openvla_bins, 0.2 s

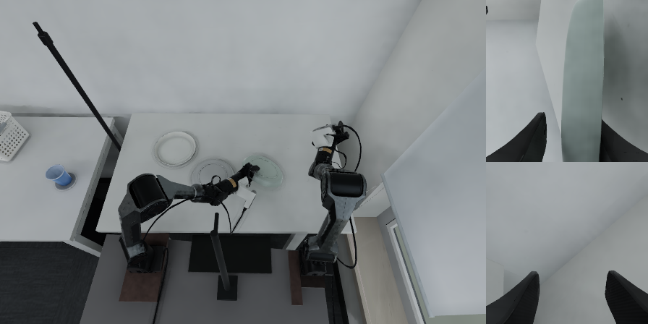R 355 -137 990, 40 -78 48, 63 -14 -76, 49. L 47 37 996, 66 -34 67, -28 71 64, 29. Camera 964, 1 -53 -85

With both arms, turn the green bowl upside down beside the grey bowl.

128 128 128 128 128 128 143 121 137 131 120 121 133 126
